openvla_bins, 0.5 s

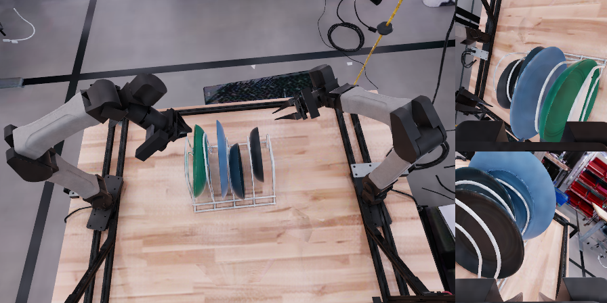R 168 -124 1022, -91 35 23, -38 -92 -7, 20. L -117 -58 843, 67 45 59, -73 52 44, 19. Camera 1028, -8 -43 -90

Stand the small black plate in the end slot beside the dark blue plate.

done
